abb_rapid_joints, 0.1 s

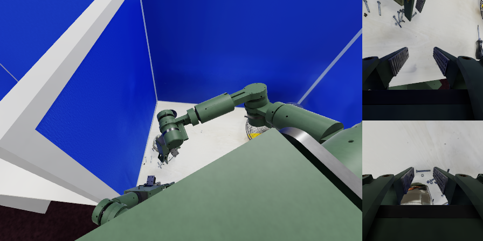R joints 152 -84 -7 80 64 -76 65, 423 -157 22, 0 0 -100, -23 97 0, 43. L joints -65 -118 154 -99 25 79 -18, 303 -77 79, 18 -50 -85, -54 -77 34, 56. Torso joints 270. Base. Head -30 55. Camera 106 -34 828, 50 -29 -82, -49 -87 1
T_ROB_R: MoveAbsJ [152.2,-84.3,-7.4,79.6,64.0,-75.9,65.4], vmax, fine, tool0;
T_ROB_R: g_MoveTo 43.4;
T_ROB_L: MoveAbsJ [-64.7,-118.4,153.8,-99.4,25.4,79.4,-18.4], vmax, fine, tool0;
T_ROB_L: g_MoveTo 55.7;
Set_torso [270.2];
Set_base [0.0,0.0,0.0];
Set_head [-29.9,55.0];

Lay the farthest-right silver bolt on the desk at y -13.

T_ROB_R: MoveAbsJ [150.3,-84.5,-5.2,78.9,61.8,-77.3,64.3], vmax, fine, tool0;
T_ROB_R: g_MoveTo 45.5;
T_ROB_L: g_MoveTo 56.4;
Set_head [-29.8,54.9];
